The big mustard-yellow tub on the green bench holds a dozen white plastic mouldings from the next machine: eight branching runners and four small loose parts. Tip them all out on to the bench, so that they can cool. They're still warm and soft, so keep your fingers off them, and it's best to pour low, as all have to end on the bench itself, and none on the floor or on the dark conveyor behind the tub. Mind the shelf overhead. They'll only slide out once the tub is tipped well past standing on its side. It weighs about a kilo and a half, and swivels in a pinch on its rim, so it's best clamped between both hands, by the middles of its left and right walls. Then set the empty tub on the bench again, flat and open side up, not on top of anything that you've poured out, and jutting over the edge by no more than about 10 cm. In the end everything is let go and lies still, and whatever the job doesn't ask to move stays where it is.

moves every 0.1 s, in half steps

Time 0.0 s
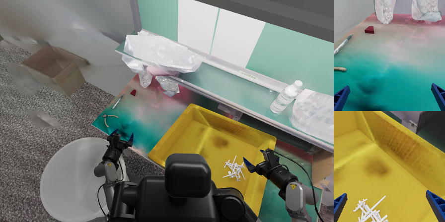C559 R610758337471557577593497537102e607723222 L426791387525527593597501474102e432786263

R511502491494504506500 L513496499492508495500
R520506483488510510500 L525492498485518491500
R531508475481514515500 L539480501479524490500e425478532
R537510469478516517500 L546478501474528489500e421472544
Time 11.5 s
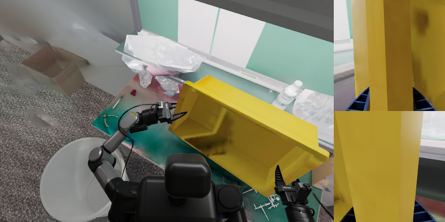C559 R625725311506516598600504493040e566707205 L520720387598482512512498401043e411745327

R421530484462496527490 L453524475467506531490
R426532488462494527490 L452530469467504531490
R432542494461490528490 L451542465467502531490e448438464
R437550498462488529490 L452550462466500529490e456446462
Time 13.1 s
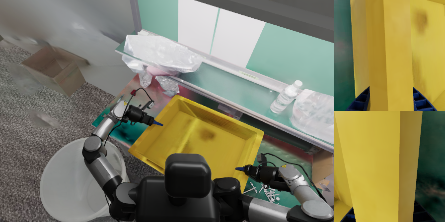C559 R594782321454582533576556466040e613676254 L485775390577563493552431449043e412724333

R462538522478496517490 L489550509476500511490
R467536512482498512490 L494550502481502507490
R478528510491498508490e527538520 L504538495489504502490
R485524510e523536502 L510526493
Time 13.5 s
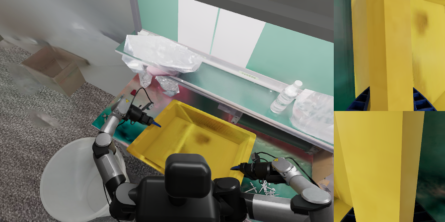C559 R590790322449583522573556460040e620683263 L482785392573567486556429457043e421728338

R487514513 L513516494
R488508510 L512514492
R488500510 L512508492
R489496509 L513502491
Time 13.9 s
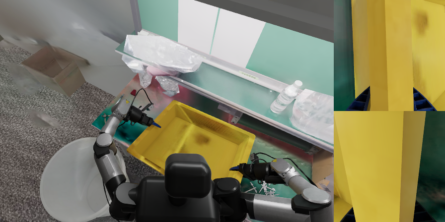C559 R590793322448583522573556461040e622685264 L481787392573566486556429457043e421729338

R490494511 L513500491
R490494511 L513500491
R490494511 L513500491
R490494511 L512498490
R490494511 L512498490
R490494511 L512498490
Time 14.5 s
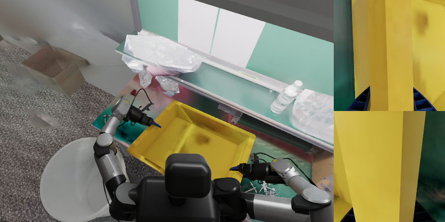C559 R590793322448583522573556461040e622685264 L481787392574566487556429457043e422729338

R495504508502500503535 L507506493498504497534
R502512503502500503535 L501514497498504497534
R510500501504504500528 L493504500499500498527
R523488495504506495509 L476496506503494501508
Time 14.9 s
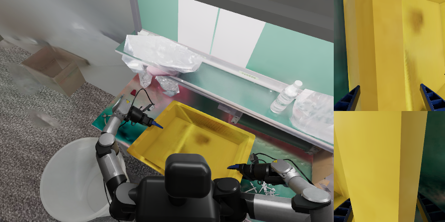C559 R590793322447581524572558462073e621685262 L482787391575564484553427456075e422730338

R531466489508508495500e481488438 L453480509508488497500
R537450483512512492500e467484416 L441470507509486496500
R539440479518514491529 L428464503511484495527
R540436470517514489529 L427464497512482492527
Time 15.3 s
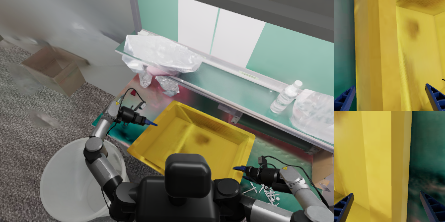C559 R596782317453581534572558462092e615682248 L472778392580560496553427456094e410726331

R532450472512514492516 L436476494508486495515
R523464480510510493500 L451486494506490498500e462478467
R513482491505506497500 L473498499503494501500e482484483
R508496497 L481508500
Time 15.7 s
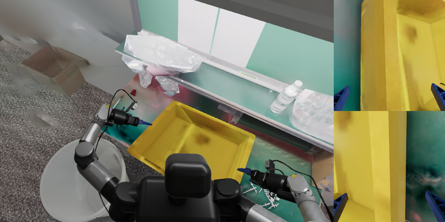C559 R599776314457580541572558461101e607679239 L465774391582558503553427457102e402723325

R507500500 L492508503
R507500500 L492508503
R506502501 L492508503
R506502501 L492510503
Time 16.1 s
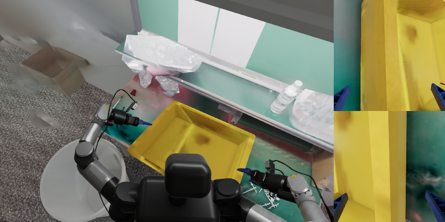C559 R599776314457580541571558461101e607679239 L465775391581558503553427457102e402723325

R506500501 L494506502
R504500500 L496504500
L497504499
hold
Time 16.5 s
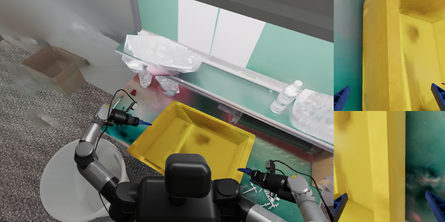C559 R599776314457580541571558461101e607679239 L464775391581558503554428457102e402723325

hold
hold
hold
hold
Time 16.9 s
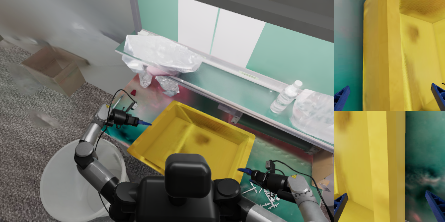C559 R600776314457580541571558461101e607679239 L464775391581559503554428457102e402723325

hold
hold
hold
hold
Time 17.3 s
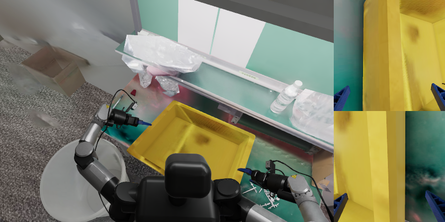C559 R600776314457580541571558461101e607679239 L464775391581559503554428457102e402723325

hold
hold
hold
hold
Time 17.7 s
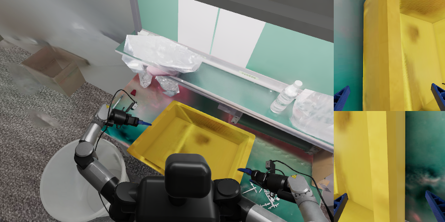C559 R600776314457580541571558461101e607679239 L464775391581559503554428457102e402723325

done
